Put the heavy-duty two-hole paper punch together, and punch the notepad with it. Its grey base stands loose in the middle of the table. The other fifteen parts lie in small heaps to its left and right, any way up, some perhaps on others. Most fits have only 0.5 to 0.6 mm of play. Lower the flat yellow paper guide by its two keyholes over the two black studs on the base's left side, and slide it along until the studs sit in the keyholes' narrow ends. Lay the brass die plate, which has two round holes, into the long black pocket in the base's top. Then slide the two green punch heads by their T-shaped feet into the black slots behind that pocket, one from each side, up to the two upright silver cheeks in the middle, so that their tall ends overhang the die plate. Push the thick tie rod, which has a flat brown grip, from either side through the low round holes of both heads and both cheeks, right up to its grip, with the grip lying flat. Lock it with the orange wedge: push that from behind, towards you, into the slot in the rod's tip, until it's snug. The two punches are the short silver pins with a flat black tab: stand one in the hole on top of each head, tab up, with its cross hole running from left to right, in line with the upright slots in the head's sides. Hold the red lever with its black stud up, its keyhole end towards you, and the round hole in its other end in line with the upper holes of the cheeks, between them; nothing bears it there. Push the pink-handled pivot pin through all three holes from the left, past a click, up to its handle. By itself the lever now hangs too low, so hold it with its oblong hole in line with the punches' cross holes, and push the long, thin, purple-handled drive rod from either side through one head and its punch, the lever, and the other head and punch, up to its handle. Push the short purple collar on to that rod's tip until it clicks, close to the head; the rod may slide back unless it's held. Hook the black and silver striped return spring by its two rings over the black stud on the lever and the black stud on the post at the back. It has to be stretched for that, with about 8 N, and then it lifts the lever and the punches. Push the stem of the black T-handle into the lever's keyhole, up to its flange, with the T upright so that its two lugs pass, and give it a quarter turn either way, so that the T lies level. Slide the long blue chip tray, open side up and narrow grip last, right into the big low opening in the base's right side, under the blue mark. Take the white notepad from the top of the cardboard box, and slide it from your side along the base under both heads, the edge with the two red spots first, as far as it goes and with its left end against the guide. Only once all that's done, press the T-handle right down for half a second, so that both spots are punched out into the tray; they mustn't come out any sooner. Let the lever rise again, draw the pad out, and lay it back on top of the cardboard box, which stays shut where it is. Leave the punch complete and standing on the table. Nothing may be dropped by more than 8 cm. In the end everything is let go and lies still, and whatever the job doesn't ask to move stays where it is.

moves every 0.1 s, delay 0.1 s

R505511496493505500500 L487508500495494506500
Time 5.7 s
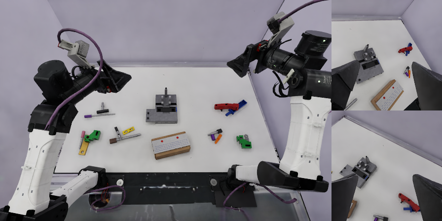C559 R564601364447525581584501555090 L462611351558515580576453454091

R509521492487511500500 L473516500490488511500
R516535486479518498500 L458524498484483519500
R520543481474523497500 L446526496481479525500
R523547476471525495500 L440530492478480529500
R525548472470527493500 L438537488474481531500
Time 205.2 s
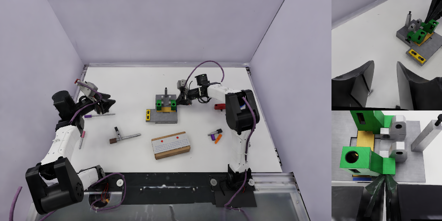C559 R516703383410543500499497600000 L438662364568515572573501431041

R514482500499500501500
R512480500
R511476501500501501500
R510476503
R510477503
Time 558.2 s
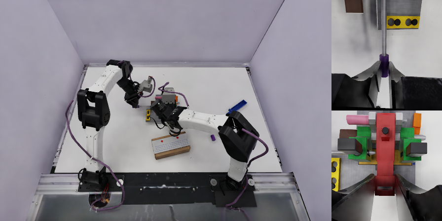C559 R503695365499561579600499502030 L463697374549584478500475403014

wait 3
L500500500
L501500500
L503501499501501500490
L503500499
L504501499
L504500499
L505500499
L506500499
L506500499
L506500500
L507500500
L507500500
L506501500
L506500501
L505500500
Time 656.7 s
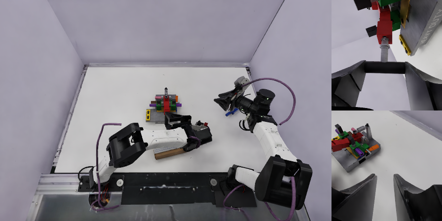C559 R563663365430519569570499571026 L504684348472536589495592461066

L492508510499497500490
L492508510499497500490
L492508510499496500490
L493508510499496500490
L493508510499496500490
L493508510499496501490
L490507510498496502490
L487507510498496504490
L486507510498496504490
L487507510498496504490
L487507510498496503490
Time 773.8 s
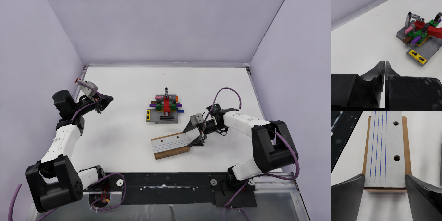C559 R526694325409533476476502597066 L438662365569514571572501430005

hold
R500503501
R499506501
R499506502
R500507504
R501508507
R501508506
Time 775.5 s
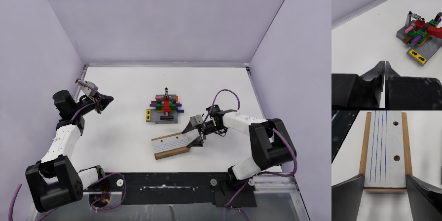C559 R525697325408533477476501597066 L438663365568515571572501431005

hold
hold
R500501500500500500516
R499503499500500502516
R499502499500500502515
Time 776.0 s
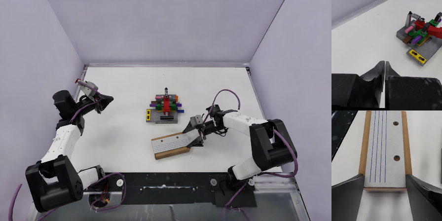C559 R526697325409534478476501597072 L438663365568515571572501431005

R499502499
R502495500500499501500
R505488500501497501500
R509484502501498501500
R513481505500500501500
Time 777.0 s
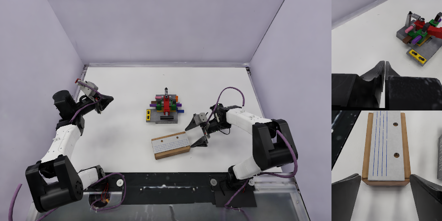C559 R529694326408533478477501597080 L438663365568515571572501431005

R500496502
R500497502
hold
hold
hold
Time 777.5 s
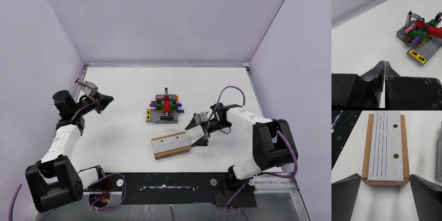C559 R529692326409533477476500597080 L438663365568515571572501431005

hold
hold
hold
hold
hold
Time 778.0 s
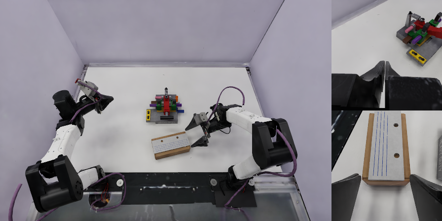C559 R529693326409533477476501597080 L438663365568515571572501431005

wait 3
R509490517502509498510 L500500500500500500540
R518480534505518494510 L500500500500500500540
R531468551506530494508 L500500500500500500540
R538458560508537493500 L500500500500500500540
R543461558505541496500 L500500500500500500540
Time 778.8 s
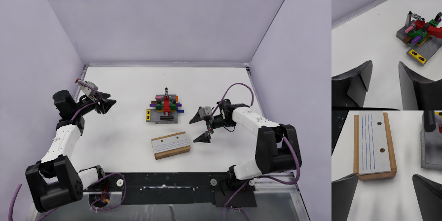C559 R535687334406534494493499600090 L438663365568515571572501431054

R544468554501543498500 L500500500500500500529
R544468553501543503500 L500500500500500500509
R544466552502543507500
R544465552503541510500
R544465553505540512500
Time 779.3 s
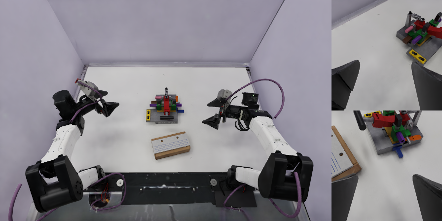C559 R551673352414531540541497591090 L438663365568515571572501431090

R537470544505532511500
R531474535505526509500
R521479523505518506500
R514487516505512503500
R509493510504509500500
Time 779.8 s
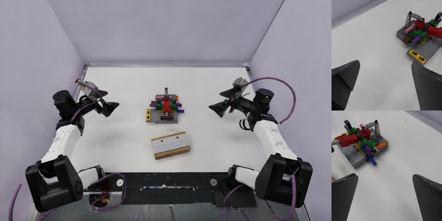C559 R561664363425520563565503576090 L438663365568515571572501431090

R507497508504507499500
R507499507503507499500
R507499507503507498500
R506499506503506498500
R505498505503505498500
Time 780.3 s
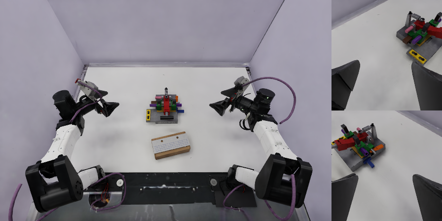C559 R562663365428519566568503573090 L438663365568515571572501431090

R503497503503503499500
R501497501
R499498500
hold
hold
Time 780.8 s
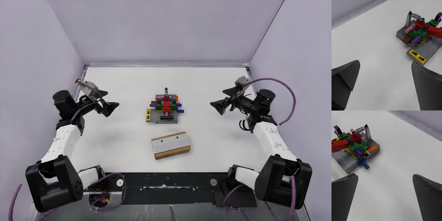C559 R563663366431518570571500570090 L438663365568515571572501431090

R499501499
R499501498
R499501499
R498501499
R498501499
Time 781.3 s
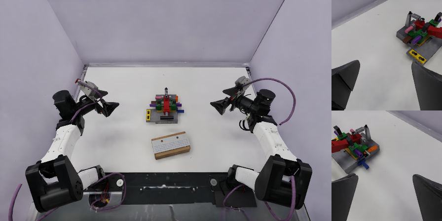C559 R563663366431518570571500570090 L438663365568515571572501431090

hold
hold
hold
hold
hold
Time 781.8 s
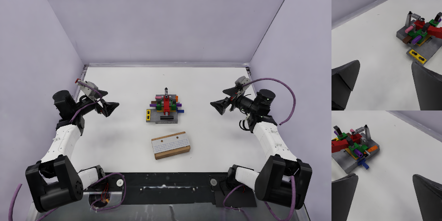C559 R563663366431518570571500570090 L438663365568515571572501431090

hold
hold
hold
hold
hold
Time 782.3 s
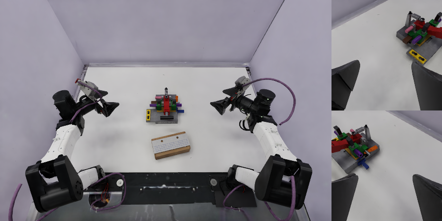C559 R563663366431518570571500570090 L438663365568515571572501431090

done
